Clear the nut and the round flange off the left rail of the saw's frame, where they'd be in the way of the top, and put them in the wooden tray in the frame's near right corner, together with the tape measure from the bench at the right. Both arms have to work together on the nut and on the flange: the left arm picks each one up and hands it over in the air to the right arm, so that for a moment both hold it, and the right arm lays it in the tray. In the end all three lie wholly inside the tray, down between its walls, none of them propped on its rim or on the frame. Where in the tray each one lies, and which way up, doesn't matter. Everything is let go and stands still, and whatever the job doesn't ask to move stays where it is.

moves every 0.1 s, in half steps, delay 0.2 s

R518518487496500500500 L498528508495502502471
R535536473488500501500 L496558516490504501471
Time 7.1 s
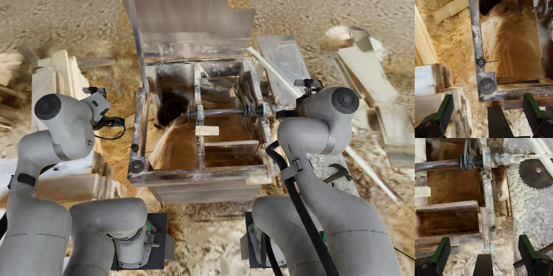C560 R585683381499588548600502499091e571640232 L407688378502590544600499498091e422639231

R548542467487500500500 L496572525488504501475
R544536469488500498500 L495566527490506501485
R542538468487500500500 L495562522489506503500
R541540470488500501500 L495564522490504501500
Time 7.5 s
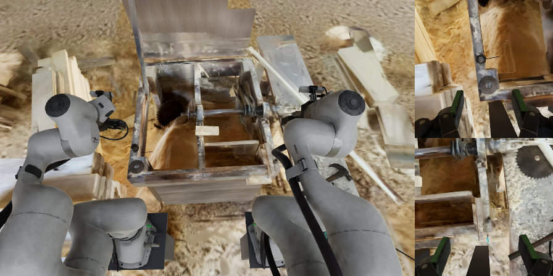C560 R591690376499591541600502499091e570640231 L406700380502593538600500495065e421633238

R543540471488500501500 L497566523488504501500
R544542469487500500500 L495566522488506501500
R544540469487500500500 L495564522489506503500
R545538472488500498500 L494562524490504501500
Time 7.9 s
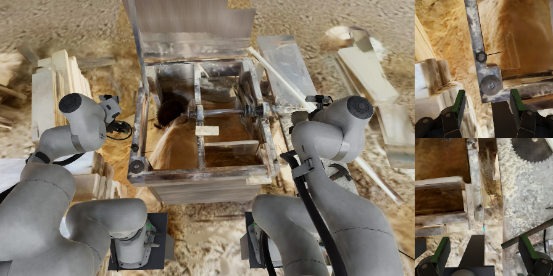C560 R600699369499595532600502499091e569639232 L405714384502596529600500492062e419624250

R543540471488500498500 L497564523490504501500
R543542471487502500500 L496564525488506501500
R544540469488502501500 L497566523487506502500
R544540469487500500500 L495564522488504501500
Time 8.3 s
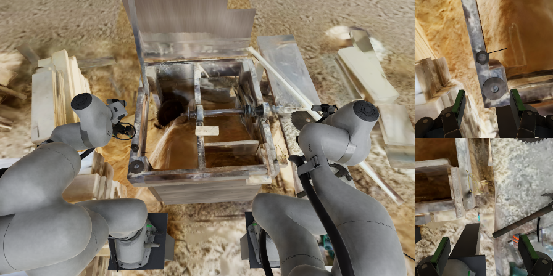C560 R609707363500597523600501498091e567636235 L404728388502598521599501488062e417617267

R542538468487500500500 L495564522490504501500
R543540471487500500500 L497564523490504501500
R545538472488500501500 L498564524490504501500
R542536473489500499500 L497560523490504501500
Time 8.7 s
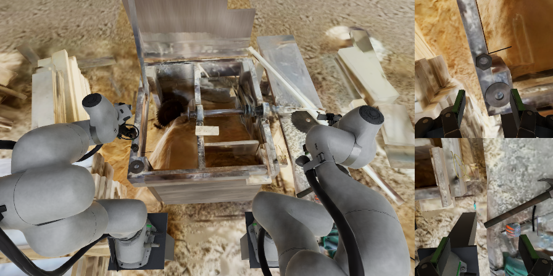C560 R618716356499599513600501497091e566632240 L403742392501599512599501485062e416614286

R526522485494500499500 L496538516493504501500
R520518488496500500500 L498528512496504500500
R521518486496500500500 L500526509496502500500
R524520486494500499500 L498532508496502500500
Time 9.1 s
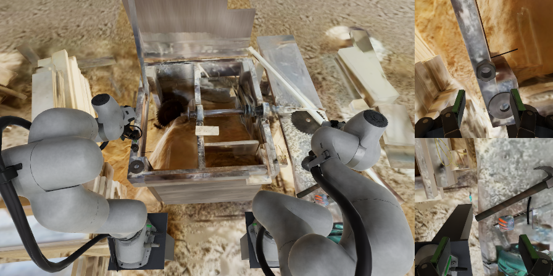C560 R624722351500600507600501497091e567628245 L403752396500600506598501482062e416614303

R518514492496500500500e514492512 L498526512496502500500
R514510491496500500500e514494508 L500518509
R513510493 L499516506497500501500
R510508494496500500500 L500516504
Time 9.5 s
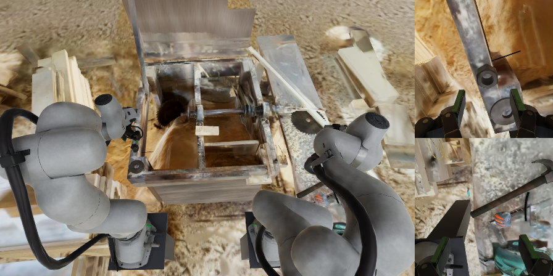C560 R628726349500600503600500497091e568626248 L402758398500600503598500480062e416616309

R510510494 L499516506497502501500
R512508495 L499514506
R510508494498500499500 L499512506
R506506497 L501508503
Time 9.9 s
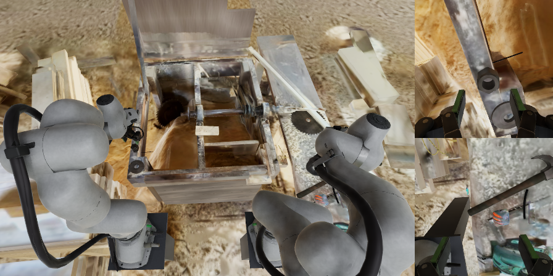C560 R630727347499600501600501497091e570625249 L402761398500600501598500480062e416617313

L502504501
hold
hold
hold
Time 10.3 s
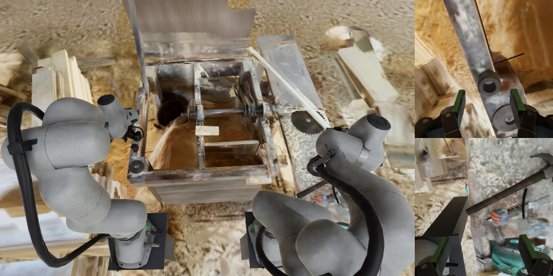C560 R631728347500600500600500497091e570625250 L402762399500600501598500479062e416617315

R509524487500498500489
R517550473500494500489 L501502498498498499500
R521568466500494500491 L499502497
R514546478 L499502497
R513542480500494500500
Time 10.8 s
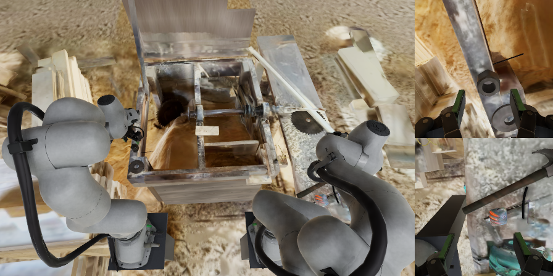C560 R633735343500600500600500500080e570624252 L402762399500600500598500480062e416617315

R517550473500492500500 L499502497
R521564466502494501500 L500502496500498500500
R516544479 L500502496
R516542479500496500500
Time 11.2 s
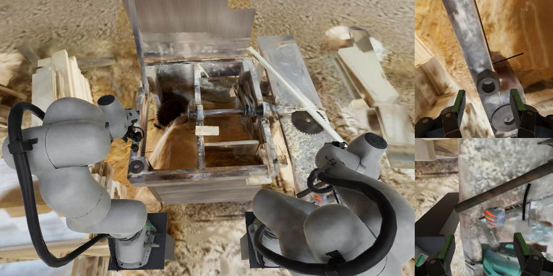C560 R636745338499600499600501504080e572622256 L402763398500600500598500480062e416617315

R517552473500494500500 L499500497500498500500
R518564467501494498500e538486543 L500500496
R514544478e529492530 L498500495500498500500
R510534485500496500500
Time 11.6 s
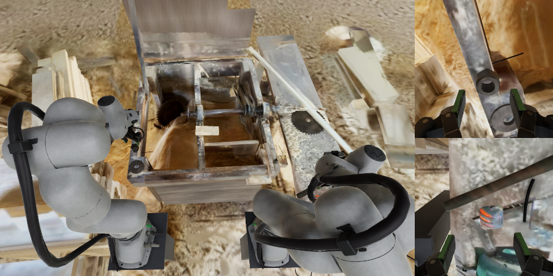C560 R639756332499600499600501507080e576619263 L402763398500600500598500481062e416617315

R510532485 L499500497
R512532486500496500500 L499500497500498500500
R507524490
R505518491 L499500497
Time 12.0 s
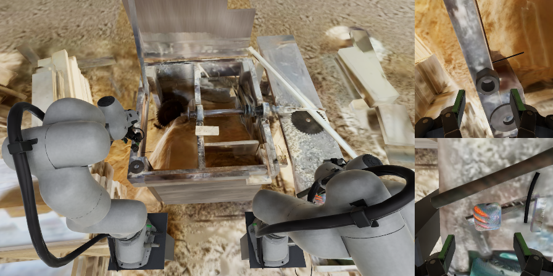C560 R642764328500600499599500510080e582617270 L402763397500600500598500482062e416617315

R504516493502498501500
R503514495
R503514495
R503514495
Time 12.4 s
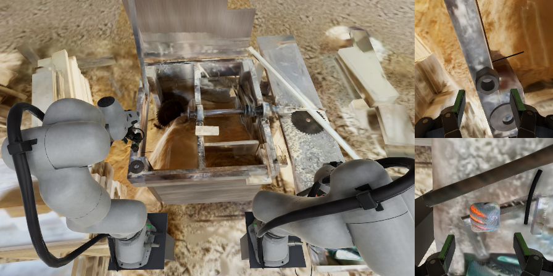C560 R643767326500600500599500512080e585616275 L402763397500600500598500482062e416617315

R502514496500498500500
R502510496
R501504498
Re505502491
